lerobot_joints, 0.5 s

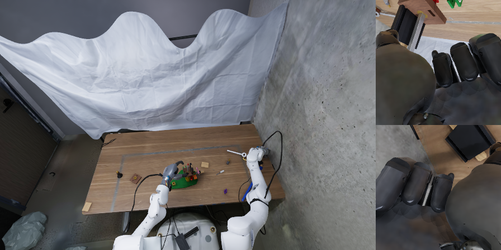R joints -12 -47 -41 -50 -37 -35 33, 624 -619 56, -23 -11 -97, -46 89 1, 72, tips -80 -125 220, -80 -211 221, -31 -144 124, -10 -148 121, 4 -150 111. L joints 59 25 37 -139 48 46 -19, 476 -11 214, 27 -66 -70, 93 38 1, 68, tips -61 123 229, -60 204 230, -23 143 133, -4 147 129, 11 154 118. Camera -90 -40 1311, 67 -1 -75, -6 -100 -3
{"right_j1.pos": -11.6, "right_j2.pos": -46.8, "right_j3.pos": -41.5, "right_j4.pos": -49.8, "right_j5.pos": -37.0, "right_j6.pos": -34.8, "right_j7.pos": 33.5, "right_grip.pos": 76, "right_thumb_x.pos": -79.8, "right_thumb_y.pos": -125.4, "right_thumb_z.pos": 220.3, "right_index_x.pos": -79.8, "right_index_y.pos": -211.1, "right_index_z.pos": 221.4, "right_middle_x.pos": -31.4, "right_middle_y.pos": -143.9, "right_middle_z.pos": 124.3, "right_ring_x.pos": -9.9, "right_ring_y.pos": -148.2, "right_ring_z.pos": 121.3, "right_little_x.pos": 4.3, "right_little_y.pos": -149.5, "right_little_z.pos": 110.8, "left_j1.pos": 59.4, "left_j2.pos": 25.5, "left_j3.pos": 37.2, "left_j4.pos": -139.3, "left_j5.pos": 47.9, "left_j6.pos": 46.3, "left_j7.pos": -18.6, "left_grip.pos": 73, "left_thumb_x.pos": -61.0, "left_thumb_y.pos": 122.9, "left_thumb_z.pos": 228.8, "left_index_x.pos": -59.8, "left_index_y.pos": 204.0, "left_index_z.pos": 229.9, "left_middle_x.pos": -22.8, "left_middle_y.pos": 143.2, "left_middle_z.pos": 133.2, "left_ring_x.pos": -3.5, "left_ring_y.pos": 147.1, "left_ring_z.pos": 129.3, "left_little_x.pos": 10.6, "left_little_y.pos": 154.4, "left_little_z.pos": 117.5}

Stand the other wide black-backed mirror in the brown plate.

{"right_j1.pos": -13.1, "right_j2.pos": -45.0, "right_j3.pos": -41.1, "right_j4.pos": -47.7, "right_j5.pos": -36.2, "right_j6.pos": -34.6, "right_j7.pos": 29.7, "right_grip.pos": 78, "right_thumb_x.pos": -79.7, "right_thumb_y.pos": -125.4, "right_thumb_z.pos": 220.3, "right_index_x.pos": -79.6, "right_index_y.pos": -210.7, "right_index_z.pos": 221.5, "right_middle_x.pos": -31.4, "right_middle_y.pos": -144.0, "right_middle_z.pos": 124.1, "right_ring_x.pos": -9.9, "right_ring_y.pos": -148.0, "right_ring_z.pos": 121.6, "right_little_x.pos": 4.2, "right_little_y.pos": -149.7, "right_little_z.pos": 110.6, "left_j1.pos": 59.4, "left_j2.pos": 25.5, "left_j3.pos": 37.2, "left_j4.pos": -139.3, "left_j5.pos": 47.9, "left_j6.pos": 46.3, "left_j7.pos": -18.6, "left_grip.pos": 75, "left_thumb_x.pos": -60.9, "left_thumb_y.pos": 123.1, "left_thumb_z.pos": 228.8, "left_index_x.pos": -59.7, "left_index_y.pos": 203.6, "left_index_z.pos": 229.9, "left_middle_x.pos": -22.8, "left_middle_y.pos": 143.3, "left_middle_z.pos": 133.0, "left_ring_x.pos": -3.5, "left_ring_y.pos": 147.1, "left_ring_z.pos": 129.3, "left_little_x.pos": 10.5, "left_little_y.pos": 154.5, "left_little_z.pos": 117.4}
